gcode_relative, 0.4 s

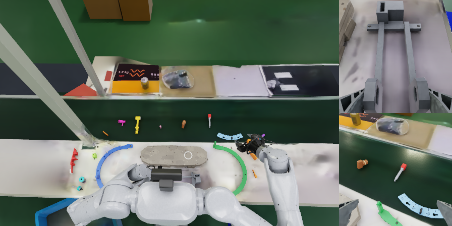R 353 -391 310, 74 32 -59, 40 -91 0, 82. L 178 4 49, 5 -70 -72, -100 -8 1, 56. Camera -124 -32 1317, 53 4 -85, 3 -100 -2

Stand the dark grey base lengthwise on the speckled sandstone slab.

T2 G91 G1 X38.4 Y-4.0 Z37.0 A0.9 B-1.5 C-2.4 S15.2
